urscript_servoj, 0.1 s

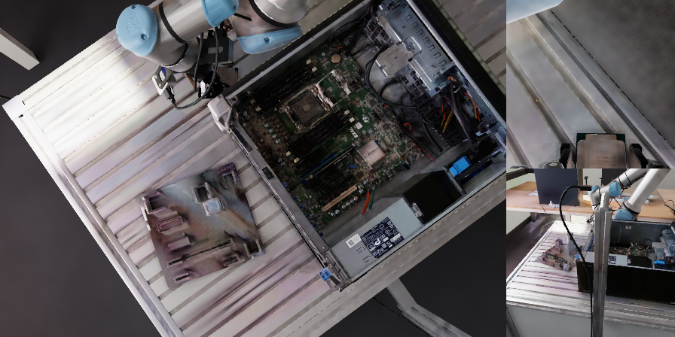R joints -12 -118 157 -105 -79 23, 156 -134 17, 25 33 -91, 79 -61 0, 51. Camera 417 -251 1092, -6 4 -100, 58 82 0
servoj([-0.2174, -2.0582, 2.7316, -1.8399, -1.3791, 0.3956])
rq_move(106)

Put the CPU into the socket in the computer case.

servoj([-0.2194, -2.0498, 2.7346, -1.8531, -1.3767, 0.4014])
rq_move(118)
